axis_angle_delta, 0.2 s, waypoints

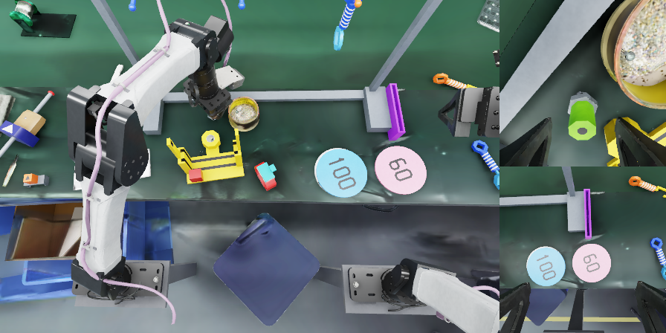R 281 -351 294, 45 3 -89, 0 -100 -3, 90. L 423 121 52, -1 1 -100, -71 -71 0, 54. Camera 55 3 715, 30 2 -95, 2 -100 -2

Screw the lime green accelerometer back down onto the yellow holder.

right position: 0.0 0.0 0.0
left position: 0.2 -0.1 -0.2; rotation: -0.92 -0.39 0.00 0.9; gripper: 5.5
